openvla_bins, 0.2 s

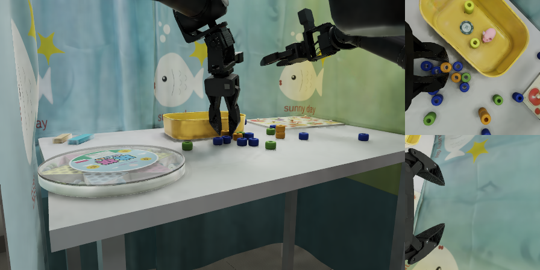R 247 -264 1226, -61 15 78, 77 -12 63, 92. L 65 -8 916, 10 91 40, 91 8 -40, 26. Camera 194, 0 -98 -19

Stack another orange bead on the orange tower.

128 128 128 128 128 128 255 142 110 126 128 128 128 50
